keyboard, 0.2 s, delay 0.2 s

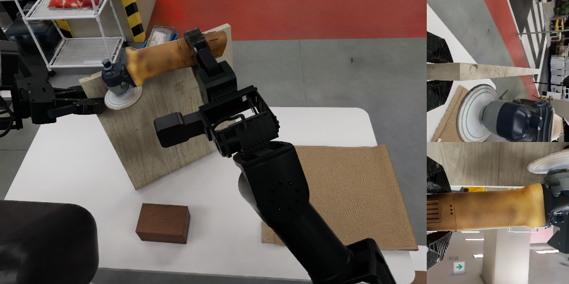R -72 397 535, -39 2 92, -6 -100 -1, 48. L -279 523 525, 81 40 42, 49 -7 -87, 17. Camera 886, -5 80 59, 100 7 0

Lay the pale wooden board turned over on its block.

R> d8 f10 s4 e1 x40 L> a5 r1 w15 k3 q1 l1 x17
